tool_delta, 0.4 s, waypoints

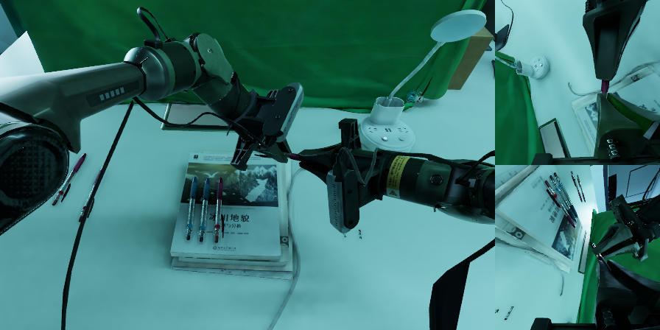R 116 360 352, -70 40 59, -19 -90 38, 10. L 77 374 380, 63 77 4, -43 40 -81, 8. Camera 518, 3 73 68, 100 -4 0

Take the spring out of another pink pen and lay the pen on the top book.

R499500440500500493490 L502500500500500500492
